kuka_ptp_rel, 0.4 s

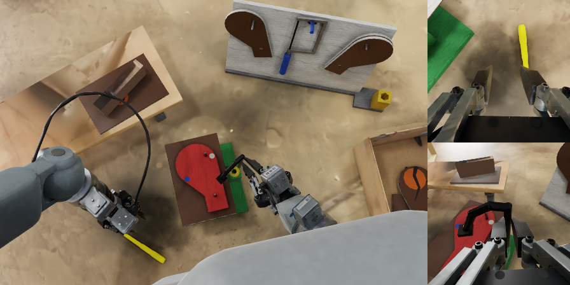R joints -97 50 -8 120 16 -5 22, 278 -57 239, 77 39 -50, 45 -89 -1, 10. L joints 12 -33 74 -92 12 -19 48, 204 214 96, -34 -31 -89, -64 77 -2, 36. Camera 112 45 1191, 22 -5 -97, -21 -98 0

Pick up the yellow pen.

R: PTP_REL {A1 0.33, A2 1.92, A3 -1.24, A4 -0.52, A5 -1.06, A6 -1.06, A7 1.20}
R: GRIP(0.0)
L: PTP_REL {A1 4.00, A2 0.79, A3 0.75, A4 6.32, A5 0.91, A6 -3.15, A7 -6.18}
L: GRIP(35.9)
